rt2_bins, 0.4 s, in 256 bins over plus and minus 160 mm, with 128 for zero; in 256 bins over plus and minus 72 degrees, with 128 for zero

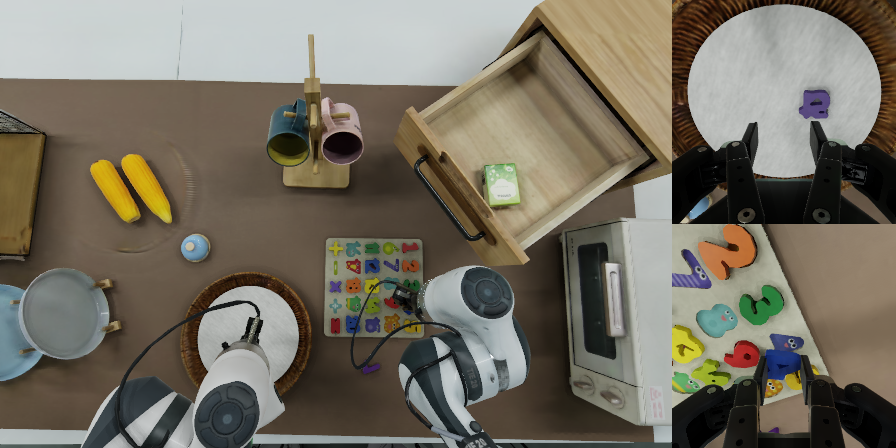R 414 -186 38, -15 8 -99, -44 -90 -1, 32. L 344 162 92, 5 17 -98, -97 25 0, 47. Camera 481 -15 859, 15 0 -99, 1 -100 0

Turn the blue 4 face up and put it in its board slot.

0 128 128 126 128 129 128 254 128 128 128 128 128 128 115
